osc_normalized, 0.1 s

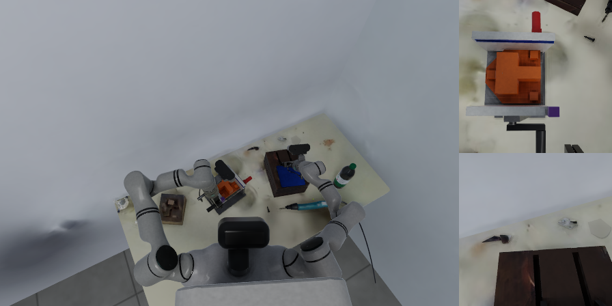R 538 -309 122, 58 6 -81, 9 -100 -1, 61. L 291 67 221, 7 -12 -99, -81 -58 1, 4. Camera -146 48 1287, 54 -4 -84, -4 -100 2

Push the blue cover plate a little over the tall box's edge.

[-0.023, -0.001, 0.000, 0.000, 0.000, 0.004, -0.91, 0.000, 0.000, 0.000, 0.000, 0.000, 0.000, 0.91]
